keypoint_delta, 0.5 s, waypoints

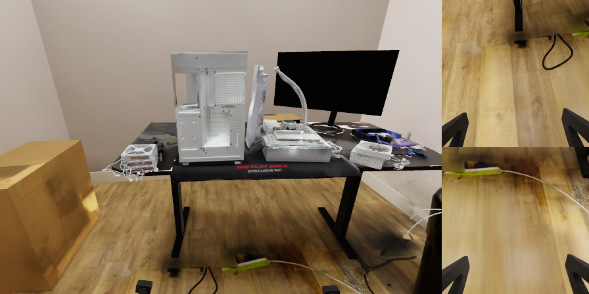R 338 767 447, 6 64 76, 99 -11 1, 89. L -248 741 452, -10 61 79, 99 16 0, 89. Base. Camera 433, 0 38 93, 100 0 0

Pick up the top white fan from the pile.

R500500500 L500500500 B515502500
